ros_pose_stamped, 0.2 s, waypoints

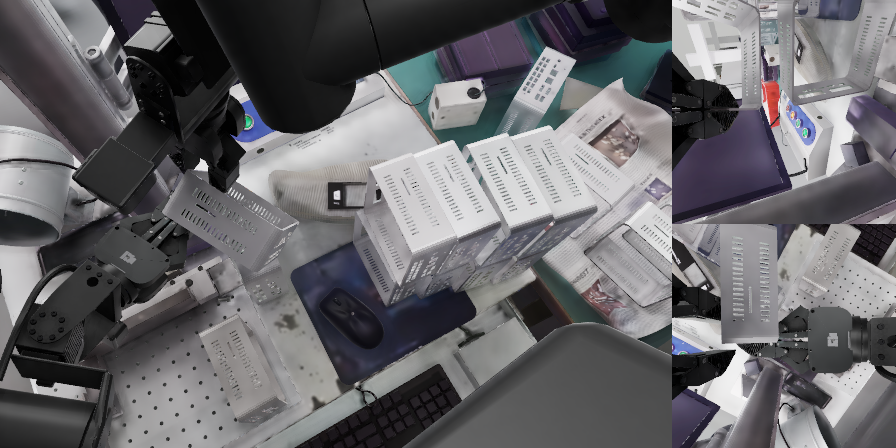R 486 52 281, 14 14 -98, 85 48 19, 34. L 490 68 219, 52 -78 -34, 85 49 19, 3. Camera 157 50 811, 33 -19 -93, -49 -87 0
right_pose: {position: {x: 0.4858, y: 0.0522, z: 0.2808}, orientation: {x: 0.499, y: 0.861, z: 0.095, w: 0.027}}
right_gripper: {position: 0.0335}
left_pose: {position: {x: 0.4905, y: 0.0678, z: 0.2193}, orientation: {x: 0.456, y: 0.680, z: -0.219, w: 0.531}}
left_gripper: {position: 0.0031}

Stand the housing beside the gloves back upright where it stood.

right_pose: {position: {x: 0.4866, y: 0.0542, z: 0.2724}, orientation: {x: 0.498, y: 0.861, z: 0.095, w: 0.027}}
right_gripper: {position: 0.0341}
left_pose: {position: {x: 0.4905, y: 0.0676, z: 0.2194}, orientation: {x: 0.455, y: 0.680, z: -0.219, w: 0.531}}
left_gripper: {position: 0.0000}
